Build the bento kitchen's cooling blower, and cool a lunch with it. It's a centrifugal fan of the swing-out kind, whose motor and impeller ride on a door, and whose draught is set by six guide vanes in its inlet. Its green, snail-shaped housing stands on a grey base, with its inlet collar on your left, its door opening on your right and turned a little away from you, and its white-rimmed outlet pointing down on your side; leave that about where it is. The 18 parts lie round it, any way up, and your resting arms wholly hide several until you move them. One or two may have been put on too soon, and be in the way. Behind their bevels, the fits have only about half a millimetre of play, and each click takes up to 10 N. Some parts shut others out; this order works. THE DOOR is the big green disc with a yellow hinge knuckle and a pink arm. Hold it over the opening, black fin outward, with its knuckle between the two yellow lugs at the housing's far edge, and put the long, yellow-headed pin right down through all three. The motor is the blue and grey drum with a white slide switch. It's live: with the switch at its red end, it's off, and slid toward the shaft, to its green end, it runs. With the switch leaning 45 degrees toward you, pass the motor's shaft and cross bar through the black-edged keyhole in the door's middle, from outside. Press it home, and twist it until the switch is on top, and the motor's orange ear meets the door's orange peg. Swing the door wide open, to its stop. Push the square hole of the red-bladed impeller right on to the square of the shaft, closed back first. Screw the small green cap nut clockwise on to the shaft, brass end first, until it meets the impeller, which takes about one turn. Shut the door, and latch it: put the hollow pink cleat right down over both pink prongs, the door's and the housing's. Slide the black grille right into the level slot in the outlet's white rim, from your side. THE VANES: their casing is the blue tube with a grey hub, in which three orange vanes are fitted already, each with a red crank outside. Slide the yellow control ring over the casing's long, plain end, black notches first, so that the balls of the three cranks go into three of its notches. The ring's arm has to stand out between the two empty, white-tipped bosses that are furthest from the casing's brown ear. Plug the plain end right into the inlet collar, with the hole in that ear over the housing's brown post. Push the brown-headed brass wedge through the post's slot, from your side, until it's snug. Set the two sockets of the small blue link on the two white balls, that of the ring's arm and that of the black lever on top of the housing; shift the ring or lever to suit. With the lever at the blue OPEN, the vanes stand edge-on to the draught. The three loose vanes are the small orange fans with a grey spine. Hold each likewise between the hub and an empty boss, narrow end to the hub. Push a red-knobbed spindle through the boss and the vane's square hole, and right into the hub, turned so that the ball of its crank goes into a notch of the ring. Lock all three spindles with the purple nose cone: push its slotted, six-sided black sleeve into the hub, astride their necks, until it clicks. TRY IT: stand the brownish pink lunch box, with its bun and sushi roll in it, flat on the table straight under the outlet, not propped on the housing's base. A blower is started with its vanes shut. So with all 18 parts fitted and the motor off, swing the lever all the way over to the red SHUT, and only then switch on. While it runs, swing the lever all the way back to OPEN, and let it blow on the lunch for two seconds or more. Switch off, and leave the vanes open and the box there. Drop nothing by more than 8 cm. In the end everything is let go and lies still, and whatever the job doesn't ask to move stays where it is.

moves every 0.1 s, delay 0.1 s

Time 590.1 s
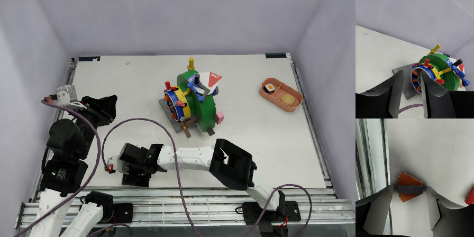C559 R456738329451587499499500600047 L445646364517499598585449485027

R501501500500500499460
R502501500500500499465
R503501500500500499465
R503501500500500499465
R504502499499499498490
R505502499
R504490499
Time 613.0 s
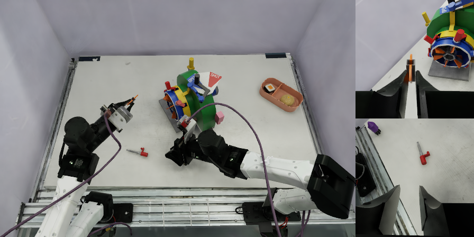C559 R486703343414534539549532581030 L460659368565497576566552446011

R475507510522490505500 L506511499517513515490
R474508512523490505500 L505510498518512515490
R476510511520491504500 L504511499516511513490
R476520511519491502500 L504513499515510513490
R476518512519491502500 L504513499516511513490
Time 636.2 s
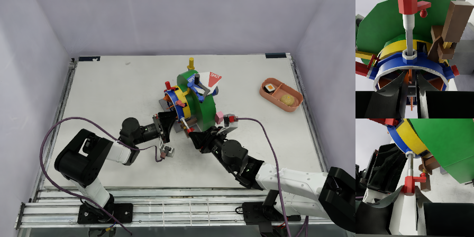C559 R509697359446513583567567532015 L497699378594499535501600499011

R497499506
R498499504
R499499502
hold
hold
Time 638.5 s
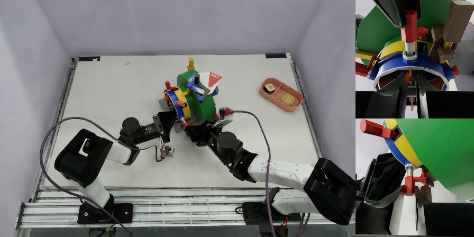C559 R506697366446514583566568532015 L497698378594499535501600499011

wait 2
R499499502 L500501500
R498499503 L499501499
R497499504
R497499505
R497499505
R497499505
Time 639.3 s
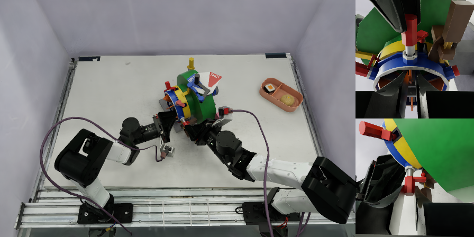C559 R505697367446513583566568532015 L497698378594499535501600499012

R498499504
R498499503
R499500502
hold
hold
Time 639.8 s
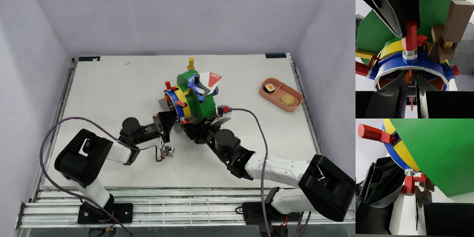C559 R505697368446513583566568532015 L497698378594499535501600499011

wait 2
R499500501
R498499502
R498500503
R497500504
R497500505
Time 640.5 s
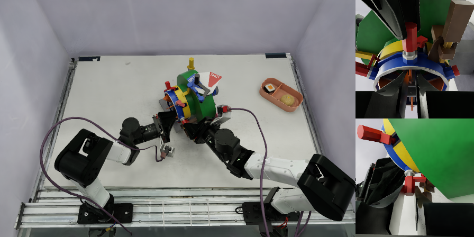C559 R504697368446513583566568532015 L497698378594499535501600500011

R497500506
R500500500
R500500500
hold
hold
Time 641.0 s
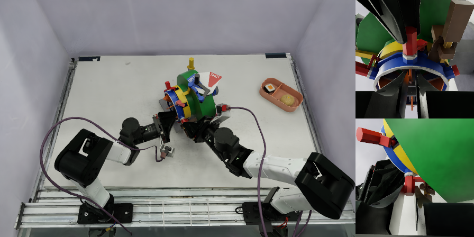C559 R504697369446513583566569532015 L497698378594499535501600500011

hold
L500500500500500500514
L500501500500500500507
L500500500500500500506
hold
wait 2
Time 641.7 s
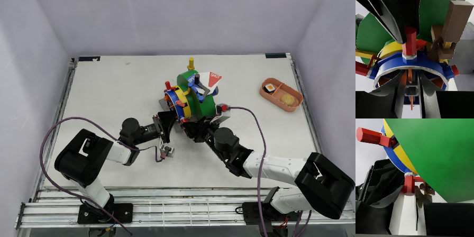C559 R504697369446513583566568532015 L497699378594499535501600500018

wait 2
L501500500
L494499495500501500500
L488499492
L485499490
L484496491
L485496493
R501500500 L487495495
L488495495
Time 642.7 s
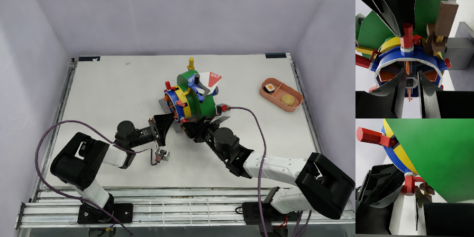C559 R504697369446513583566568532015 L493700375594500534500600498018

R501500501 L489495496
L490495496
R500500502 L493494497
R500499502 L496494498
R500498503 L497494498
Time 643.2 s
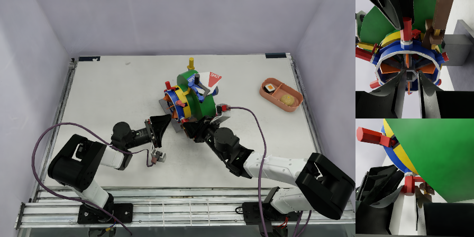C559 R504697369446513583566568532015 L490700374594500534500600498018

R500497504 L497495499
R500497504 L497495499
R500497504 L498496500
R500497504 L498497500
R500497504
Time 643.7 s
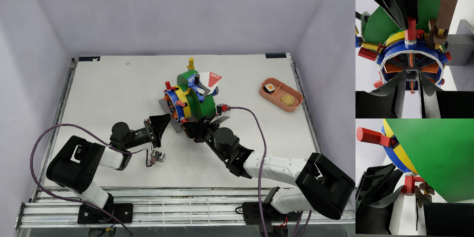C559 R504697369446513583566568532015 L489699374594499534501600500018

R500497503
R500497503
R500497503
R500497503
R501498502
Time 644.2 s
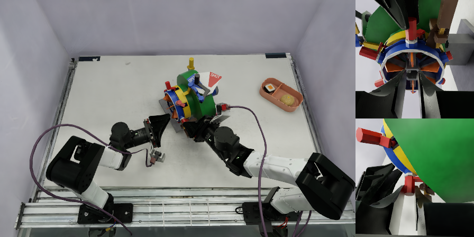C559 R504697370446514583566568532015 L489698374594499534501600500018

R501498502
R501498502
R501498502
R501498502
R501498502
R501498502
R500498502
R500498502
R500498502
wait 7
R500505497499499499514 L493511508493494503500
R499512494497498497510 L486521516487489505500
R500511495497498497509 L476528522481485508500
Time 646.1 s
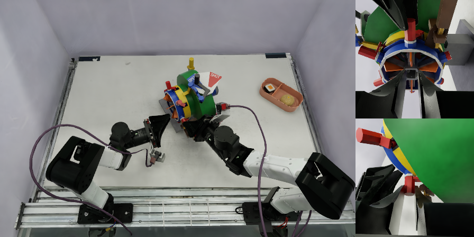C559 R504696371446513583566568532020 L489699374594500535500600498018

R499515492496497496500 L468533525478482509500
R503512486497498497500 L463533522477481511500
R507508482498499498500 L461530518477481511500
R512513470497498496500 L459526511477481512500
R513523457494495494500 L457523505478482513500
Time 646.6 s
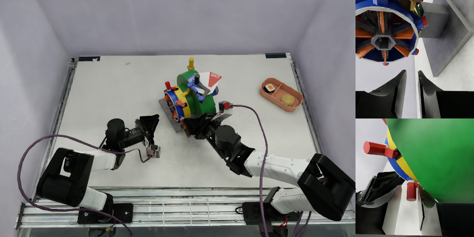C559 R506692371449509586565569531025 L476709380584520551494596472018

R519544451488490487500 L459522498479484513505
R524560452483486480500 L461522492480485513505
R519562463483487480500 L474518493485490510500
R516565466483486479500 L479515494488492509500
R520571468481485476500 L476512491488492509500
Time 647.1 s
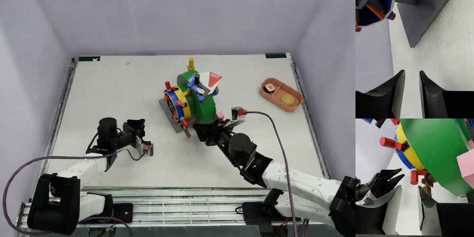C559 R514689363448509585565568533025 L462715377570541559491586450022

R517568470482486478500 L480506495492494508500
R525567471482485477500 L475503491492492509500
R521565470482485478500 L478502491492493509500
R529569471480484474500 L472505484489491511507
R534568471480484473500 L467506479488490512507
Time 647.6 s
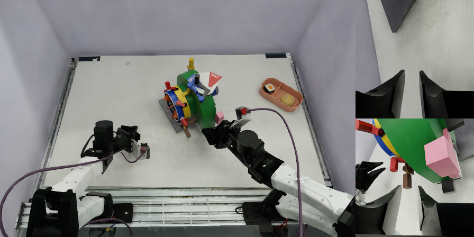C559 R523696362447523581574559531025 L454719372560554559490578439023

R531564470480484475500 L470506479488491512505
R531557471481483476500 L468507475487490513500
R531550472481481476500 L468508472485490514500
R527542474483482479500 L470506475487491513500
R528533478484481480500 L469504474487490513506
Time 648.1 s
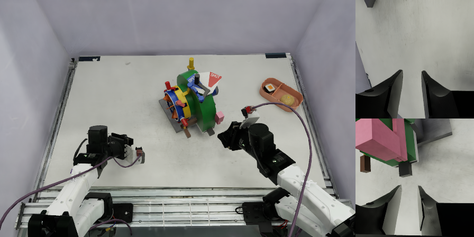C559 R539707363453544577586541529025 L443722363544569558491568427029

R527531478484479481500 L468504473486490514506
R525529480484480483500 L470502476487491513505
R524526483484480485500 L470501476486491513500
R522522484485478486500 L470500477486491514500
R521517487486479488500 L472497478487491513500
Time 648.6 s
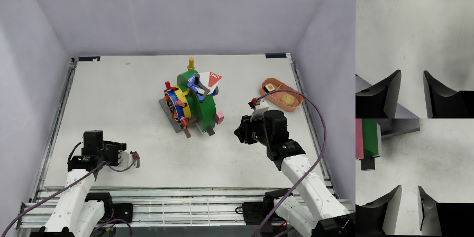C559 R555708367460558571592521534025 L433724354527581552493555417035

R520514491487479491500 L472495480488491513506
R516514492487479493500 L472494481488490513506
R516511496488479495500 L471493481487489512505
R505512490489482498500 L478493486490492510500
R503512491489482500500 L478494486489491509500
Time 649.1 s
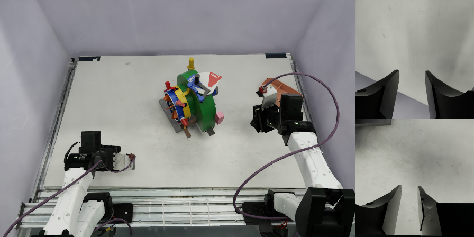C559 R571706376466567566591505542025 L424724347510590543497543410040

R503512493489482501500 L479493486488491509500
R509510500489483501500 L476491486487489510500
R503512495490485503500 L480491490490491508500
R500514494490485505500 L480491489490491508505
R499514496490484506500 L479491488489491508505
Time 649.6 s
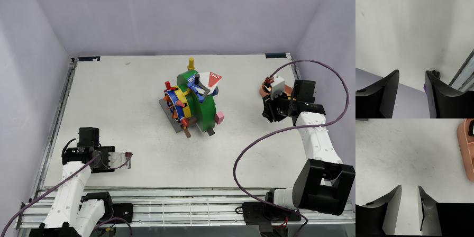C559 R582705385467571562586496550025 L417724342497595532504532405041

R505512505490484506500 L477488488487489509500
R498513499490486507500 L481490491489492508500
R496515498490485508500 L481490490489491508500
R494516498491485509500 L480490490489491508500
R500516506491485509500 L477488489487489509500
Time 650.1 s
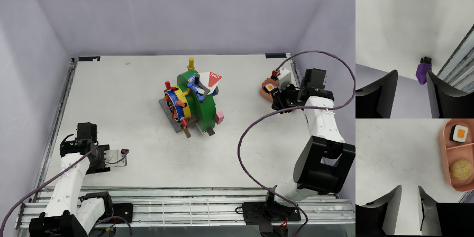C559 R593705394467573559581490558025 L411722339487597520513522403045

R494517499491487510500 L482490492489492507500
R491519499491487511500 L482491493489492507500
R490520500491486512500 L481492493490492507500
R495520509492485513500 L478490494489490508500
R490521501491488513500 L482491496491493507500
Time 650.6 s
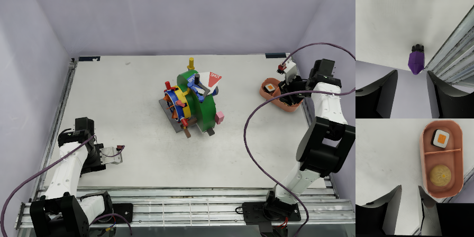C559 R603707405465574557575486564025 L404722336480598505523510403045

R486526499491488514500 L485497495491494505500
R481525498491488515500 L488502494492496504500
R482523505493489515500 L488505494492496503500
R483525503492490516500 L489506495493497503500
R478523494491491516500 L491505497495498502500
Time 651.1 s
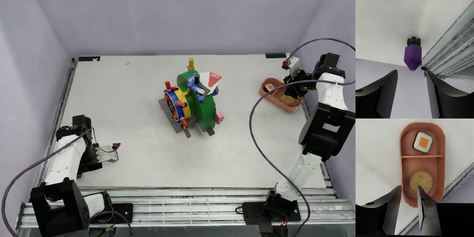C559 R611712415462574555570484570025 L400723335476597496531503405045

R473521489491493516500 L493503498496499502500
R470519486491494516500 L496502497496500502500
R468520485491494516500 L497501497496501501500
R469521486491495516500 L497501496496501501500
R469521487491495516500 L498501496495501501500
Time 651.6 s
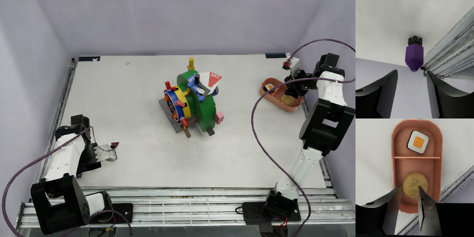C559 R613717418459574554568485572025 L399724335475597495533504406045

R470519488492495515500 L498501496495501501500
R471517489493495515500 L498501496496501501500
R471516490493495515500 L499499497497501501500
R470513489493495515500 L499498498
R470510488493495514500 L500498498
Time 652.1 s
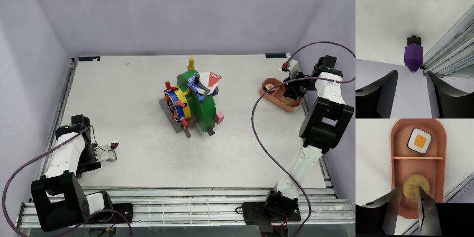C559 R613721419458575552568487572025 L398724335474596493533501406045

R469509486493496514500 L500499498
R469508485493496514500
R469509485493496514500
R469509484493496515500
R469509484493496514500
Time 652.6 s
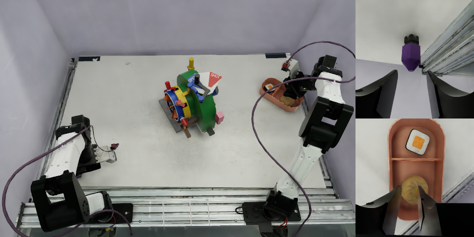C559 R613721420458574553568487573025 L398724334474596491533500406045

R473510483492496513500
R478510485492497510500
R484507489494498508500
R491504493497499504500
R497501496
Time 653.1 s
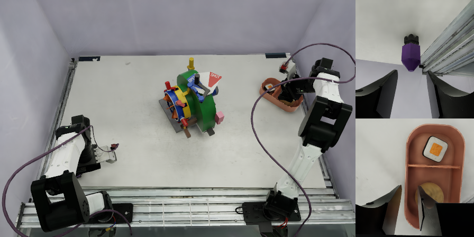C559 R607723417448572547566498575025 L398724334474596491533500405045

hold
R502497502
R502496502
R502496502
R503497502
R502497502
R502497502
R501497501
R502497501
R502497501
R502497501
R501497501
R501497501
R501501504501501499500 L499504502501499500500
R501505507502502498500 L497510503502497500500
R500509508502503498500 L496514502502496500500
R499514507501503498500 L495518501501495500500
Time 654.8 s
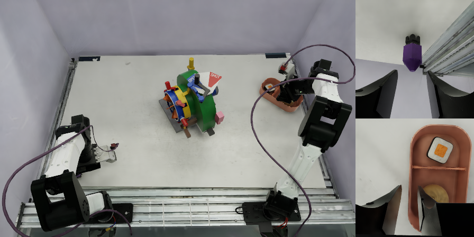C559 R606724416447571547566500575025 L397725334474596492533501406045

R498515507 L496521498500496500500
R498513508 L498522495499496499500
R500511506 L499519494499497499500
R501513504 L499516494
R501515502 L500516494
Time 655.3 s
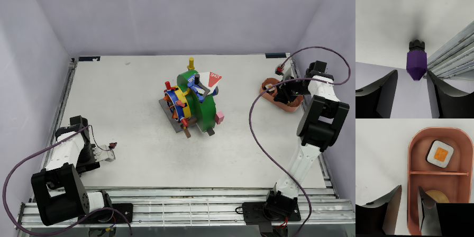C559 R604727418449571548567499574025 L395728335474596491537502407045

R501517501 L500518493
R501516501 L501518493
R500516500 L502520492
R500517500498500500500 L503518492498500498500
R500517499 L503514493
